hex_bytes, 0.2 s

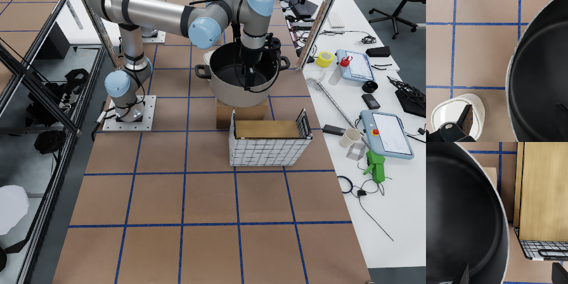R 135 623 650, 0 100 1, 5 1 -100, 88. L 121 625 946, 24 97 2, 5 1 -100, 87. Camera 985, 1 86 51, 100 -1 0

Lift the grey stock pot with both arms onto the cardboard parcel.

7E07FD7CC7F98048000037EA8027C6800800800000
